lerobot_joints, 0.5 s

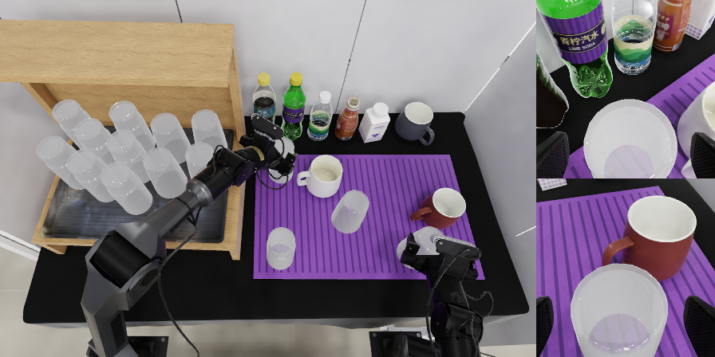R joints -19 38 -13 3 13 -4, 217 -368 124, 80 -23 -55, -28 -96 0, 86. L joints -38 115 -93 -1 22 3, 459 -34 145, 60 -47 -65, -62 -79 0, 80. Camera -1 -5 865, 46 0 -89, -1 -100 -1
{"right_j1.pos": -19.0, "right_j2.pos": 38.0, "right_j3.pos": -13.0, "right_j4.pos": 3.4, "right_j5.pos": 13.0, "right_j6.pos": -3.8, "right_grip.pos": 86, "left_j1.pos": -37.8, "left_j2.pos": 114.6, "left_j3.pos": -93.2, "left_j4.pos": -0.8, "left_j5.pos": 22.5, "left_j6.pos": 2.7, "left_grip.pos": 80}

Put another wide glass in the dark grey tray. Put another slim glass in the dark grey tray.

{"right_j1.pos": -18.7, "right_j2.pos": 43.0, "right_j3.pos": -10.3, "right_j4.pos": 4.9, "right_j5.pos": 5.0, "right_j6.pos": -5.3, "right_grip.pos": 87, "left_j1.pos": -37.8, "left_j2.pos": 117.1, "left_j3.pos": -93.6, "left_j4.pos": -1.0, "left_j5.pos": 20.3, "left_j6.pos": 3.2, "left_grip.pos": 80}
